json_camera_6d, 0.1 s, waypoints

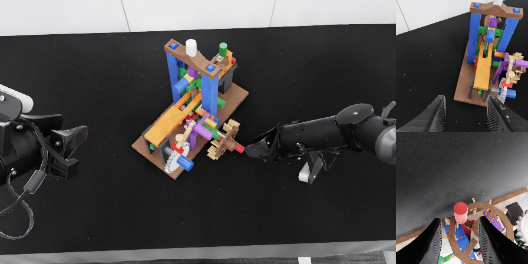R 127 31 712, -67 18 72, -59 47 -66, 32. L -186 -4 470, 37 -32 87, 89 38 -24, 38. Camera 704, -2 -47 -88
{"right": {"position": [0.127, 0.031, 0.712], "rotation": [0.454, 0.866, 0.208, -0.589, 0.467, -0.659], "gripper": 0.032}, "left": {"position": [-0.186, -0.004, 0.470], "rotation": [0.251, -0.871, -0.423, 0.895, 0.376, -0.242], "gripper": 0.038}}

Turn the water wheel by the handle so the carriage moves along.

{"right": {"position": [0.113, 0.037, 0.727], "rotation": [0.462, 0.861, 0.212, -0.583, 0.476, -0.659], "gripper": 0.032}, "left": {"position": [-0.187, -0.005, 0.471], "rotation": [0.247, -0.873, -0.421, 0.897, 0.371, -0.242], "gripper": 0.038}}
